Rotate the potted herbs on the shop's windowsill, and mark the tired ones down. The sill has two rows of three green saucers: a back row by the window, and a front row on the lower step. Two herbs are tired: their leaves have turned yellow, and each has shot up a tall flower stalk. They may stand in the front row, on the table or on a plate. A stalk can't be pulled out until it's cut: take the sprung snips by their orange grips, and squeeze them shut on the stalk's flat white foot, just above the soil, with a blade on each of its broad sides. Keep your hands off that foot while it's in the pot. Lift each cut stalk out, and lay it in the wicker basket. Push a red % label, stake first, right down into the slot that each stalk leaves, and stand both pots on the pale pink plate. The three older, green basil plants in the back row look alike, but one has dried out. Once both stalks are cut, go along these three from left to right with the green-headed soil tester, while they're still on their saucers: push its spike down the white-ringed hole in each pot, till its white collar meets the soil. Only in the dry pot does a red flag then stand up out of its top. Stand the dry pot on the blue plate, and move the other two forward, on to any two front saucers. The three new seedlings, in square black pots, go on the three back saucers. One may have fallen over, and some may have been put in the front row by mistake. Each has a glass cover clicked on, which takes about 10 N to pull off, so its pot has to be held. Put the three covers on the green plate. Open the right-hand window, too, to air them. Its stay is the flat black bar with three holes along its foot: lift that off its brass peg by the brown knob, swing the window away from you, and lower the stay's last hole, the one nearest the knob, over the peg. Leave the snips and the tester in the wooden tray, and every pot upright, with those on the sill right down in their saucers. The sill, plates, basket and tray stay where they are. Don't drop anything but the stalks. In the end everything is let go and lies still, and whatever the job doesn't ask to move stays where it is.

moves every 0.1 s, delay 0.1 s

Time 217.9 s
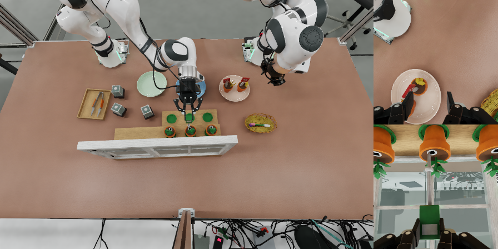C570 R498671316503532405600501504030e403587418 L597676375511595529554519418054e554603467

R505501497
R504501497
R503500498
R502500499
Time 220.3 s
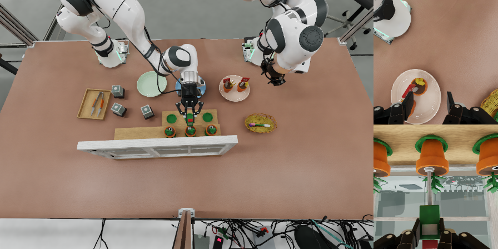C570 R500680315503531405600502503030e407591415 L597675375512595529554519418054e554603467

R499507500
R499507499
R499507499
R499507499
R499507499
R499507500
R499507500
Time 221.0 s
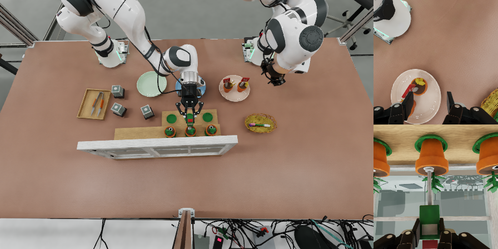C570 R500680315502531405600501503030e407591415 L597675375512595529554519418054e554603467

R499507500
R499507500
R499503500
R499499500
R499495500
R499491500
R499487500
R499483500
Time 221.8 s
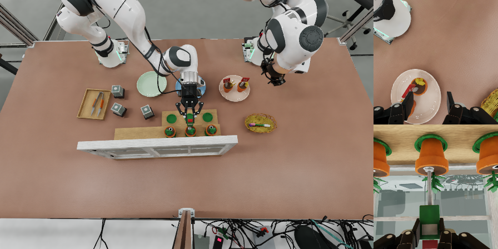C570 R500680315502530405600501503030e407591416 L597675375512595529554519418054e554603467

R499479501
R498477501
R497474502
R496472503
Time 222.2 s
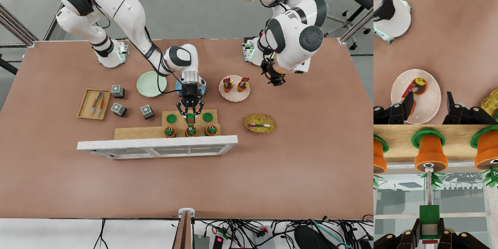C570 R500677314503530405600499503030e407591416 L597675375512595529554519418054e554603467

R488469503503500501490
R480468503503500502490
R464475503504500502490
R450483504504500503490
